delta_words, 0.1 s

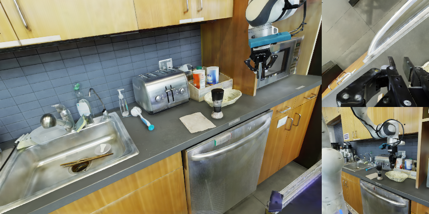R 450 246 742, 9 99 -10, -96 11 27, 20. Camera 435, -6 42 90, 99 14 0

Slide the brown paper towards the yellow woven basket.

R left 29 up 6 near 28 tipnear 1 cw 4 tipleft 1 close 1
